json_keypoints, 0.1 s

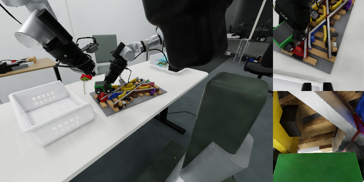R 388 127 90, 34 51 -79, -84 54 -1, 72. L 243 273 242, 14 -60 -79, -97 -22 0, 16. Camera -295 509 447, 62 -62 -48, -70 -71 0
{"right": {"points": [348.0, 66.0, 185.2, 427.3, 102.5, 90.7, 349.4, 152.2, 89.8]}, "left": {"points": [225.8, 344.7, 336.7, 224.9, 268.6, 242.1, 260.4, 276.7, 242.2]}}

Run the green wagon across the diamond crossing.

{"right": {"points": [348.0, 66.0, 185.3, 425.4, 103.6, 90.8, 350.9, 151.0, 89.8]}, "left": {"points": [225.6, 344.6, 336.7, 225.1, 268.6, 242.1, 260.1, 276.7, 242.2]}}
